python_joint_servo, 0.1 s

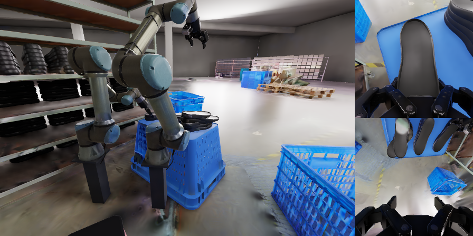R joints -110 -59 -79 -89 90 17, 254 -461 1052, 65 -23 -72, 52 83 20, 88. L joints -97 -92 -131 -26 68 -130, 453 -71 513, 29 -42 -86, -87 -50 -5, 84. Camera -783 -431 920, 94 10 -32, 10 -99 -1
right.servo_j([-1.928, -1.022, -1.371, -1.555, 1.570, 0.295])
right.gripper.move(0.088)
left.servo_j([-1.690, -1.602, -2.289, -0.454, 1.183, -2.262])
left.gripper.move(0.084)

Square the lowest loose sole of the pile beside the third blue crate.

left.servo_j([-1.652, -1.552, -2.320, -0.490, 1.169, -2.223])
left.gripper.move(0.088)
